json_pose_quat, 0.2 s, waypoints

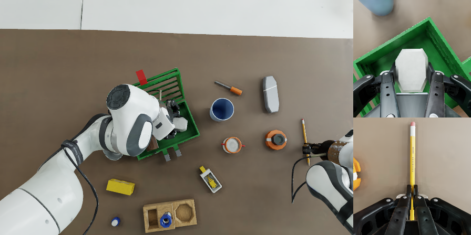R 485 -518 14, 18 1 -98, 8 -100 0, 6. L 558 -23 28, -7 -45 -89, -99 15 1, 53. Camera 449 0 875, 16 -2 -99, 2 -100 2
{"right": {"position": [0.485, -0.518, 0.014], "rotation": [0.002, -0.995, -0.040, -0.089], "gripper": 0.006}, "left": {"position": [0.558, -0.023, 0.028], "rotation": [0.181, 0.634, -0.737, 0.152], "gripper": 0.053}}

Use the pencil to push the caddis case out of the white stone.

{"right": {"gripper": 0.000}, "left": {"position": [0.561, -0.025, 0.028], "rotation": [0.187, 0.642, -0.726, 0.161], "gripper": 0.013}}
